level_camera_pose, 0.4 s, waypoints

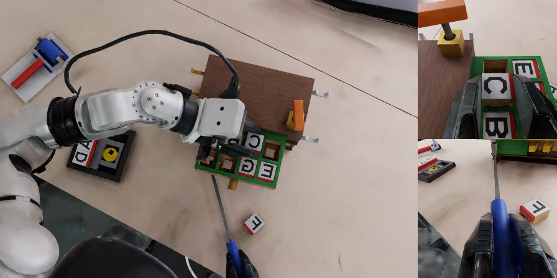R 42 784 -40, -28 24 93, 96 11 26, 16. L 66 702 133, 86 46 -22, -24 -2 -97, 27. Camera 832, 0 98 19, 100 0 0
R511696240472524593596511526016 L516675283586546478476498403027

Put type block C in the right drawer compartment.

R511696240472524593596511526000 L516677283586546478476498403000
